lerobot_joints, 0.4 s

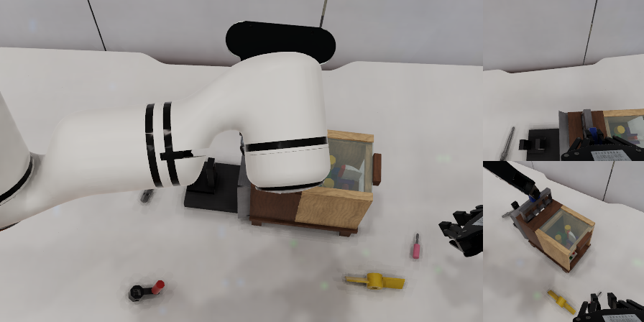R joints 23 56 -124 -121 -115 -51 -158, 324 -207 176, 37 28 -88, 59 -80 -1, 19. L joints -75 -100 131 86 -43 -86 -76, 430 12 194, 49 -4 -87, -9 -100 0, 10. Camera 94 51 776, 46 2 -89, 4 -100 0
{"right_j1.pos": 23.2, "right_j2.pos": 55.8, "right_j3.pos": -123.9, "right_j4.pos": -121.0, "right_j5.pos": -115.2, "right_j6.pos": -51.3, "right_j7.pos": -157.9, "right_grip.pos": 31, "left_j1.pos": -75.4, "left_j2.pos": -99.8, "left_j3.pos": 131.3, "left_j4.pos": 85.7, "left_j5.pos": -42.5, "left_j6.pos": -85.5, "left_j7.pos": -76.5, "left_grip.pos": 16}

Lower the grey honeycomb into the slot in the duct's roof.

{"right_j1.pos": 23.2, "right_j2.pos": 55.8, "right_j3.pos": -123.9, "right_j4.pos": -121.0, "right_j5.pos": -115.2, "right_j6.pos": -51.3, "right_j7.pos": -157.9, "right_grip.pos": 31, "left_j1.pos": -74.3, "left_j2.pos": -100.9, "left_j3.pos": 132.6, "left_j4.pos": 84.7, "left_j5.pos": -41.2, "left_j6.pos": -83.9, "left_j7.pos": -76.8, "left_grip.pos": 0}
